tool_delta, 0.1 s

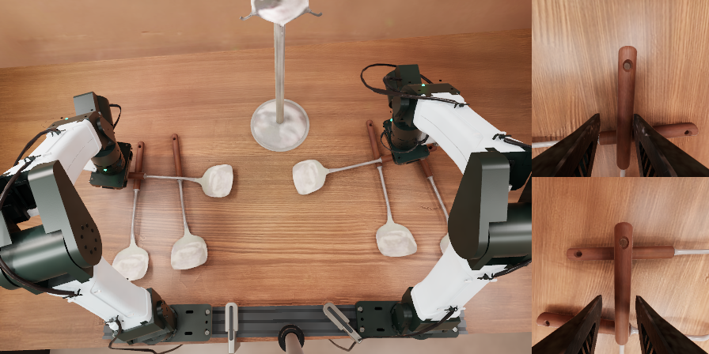R 292 740 316, 28 96 4, 18 -1 -98, 39. L -375 744 265, -25 97 0, 6 1 100, 38. Camera 786, -4 94 33, 100 4 0

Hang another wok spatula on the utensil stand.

R500500500500500500499 L500500500500500500499
